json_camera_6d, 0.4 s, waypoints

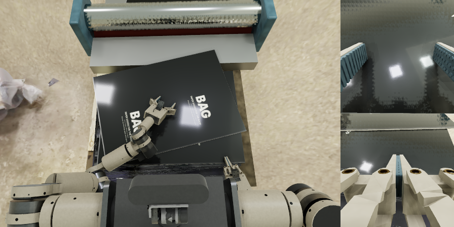R 263 218 1095, -16 -61 78, 98 -19 5, 0. L -15 -65 1218, 38 -48 79, 89 41 -18, 76. Camera 1183, -2 -37 -93
{"right": {"position": [0.263, 0.218, 1.095], "rotation": [-0.113, -0.771, -0.626, 0.981, -0.188, 0.055], "gripper": 0.000}, "left": {"position": [-0.015, -0.065, 1.218], "rotation": [0.242, -0.774, -0.585, 0.892, 0.414, -0.180], "gripper": 0.076}}

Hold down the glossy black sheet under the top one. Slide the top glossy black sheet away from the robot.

{"right": {"position": [0.263, 0.218, 1.095], "rotation": [-0.113, -0.771, -0.626, 0.981, -0.188, 0.055], "gripper": 0.000}, "left": {"position": [-0.001, -0.080, 1.224], "rotation": [0.243, -0.776, -0.582, 0.893, 0.414, -0.179], "gripper": 0.076}}
